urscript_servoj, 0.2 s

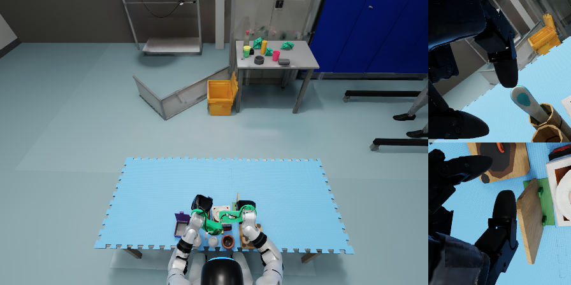R joints -42 -24 30 -8 -74 46 74, 309 -92 176, -27 10 -96, 95 18 -25, 27, tips -3 65 134, -3 100 132, -43 38 56. L joints -35 17 -17 -5 85 -3 -45, 366 91 176, 30 33 -89, -79 61 -4, 41, tips 9 -61 134, 7 -108 136, -38 -38 66. Camera -45 6 1182, 64 2 -77, -1 -100 -3
servoj([-0.7406, -0.4231, 0.5263, -0.1321, -1.2895, 0.8043, 1.2836]) # right
rq_move(188) # right
set_thumb([-0.003, 0.065, 0.134]) # right
set_index([-0.003, 0.100, 0.132]) # right
set_middle([-0.043, 0.038, 0.056]) # right
servoj([-0.6039, 0.3000, -0.2918, -0.0856, 1.4833, -0.0488, -0.7816]) # left
rq_move(153) # left
set_thumb([0.009, -0.061, 0.134]) # left
set_index([0.007, -0.108, 0.136]) # left
set_middle([-0.038, -0.038, 0.066]) # left

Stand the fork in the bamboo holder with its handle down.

servoj([-0.7352, -0.4303, 0.5146, -0.1303, -1.2806, 0.8039, 1.2853]) # right
rq_move(173) # right
set_thumb([-0.003, 0.066, 0.134]) # right
set_index([-0.003, 0.099, 0.132]) # right
servoj([-0.7386, 0.2128, -0.3284, 0.2505, 1.5387, -0.0142, -0.6157]) # left
rq_move(136) # left
